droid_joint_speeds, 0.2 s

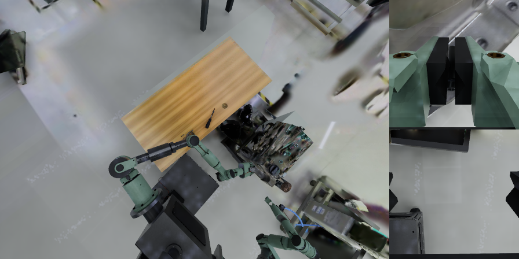R joints 117 -72 -64 -118 25 135 6, 404 -459 139, 26 0 -97, -2 -100 -1, 75. L joints 16 105 3 -63 -31 49 -71, 511 -216 105, 50 -51 -71, -71 -71 1, 4. Camera 311 221 1191, 10 9 -99, 68 -73 0

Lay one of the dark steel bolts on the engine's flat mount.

[0.00, 0.00, 0.00, 0.00, 0.00, 0.00, 0.00, 0.00, 0.00, 0.00, 0.00, 0.00, -0.01, 0.00, 0.00, 0.75]
